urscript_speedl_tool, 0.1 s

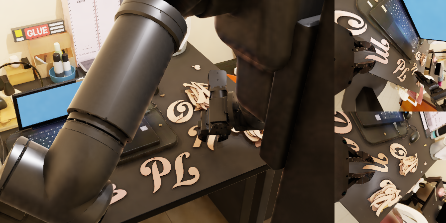R 132 806 930, 2 84 54, 100 0 -4, 30. L -184 805 677, 33 74 58, 87 0 -50, 31. Camera 838, 0 61 79, 100 0 0

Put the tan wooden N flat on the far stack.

speedl(in_tool([-0.006, -0.006, 0.017, -0.02, -0.06, 0.05]), a=5) # right
rq_move(182) # right
speedl(in_tool([0.000, 0.000, 0.000, 0.00, 0.00, 0.00]), a=5) # left
rq_move(183) # left
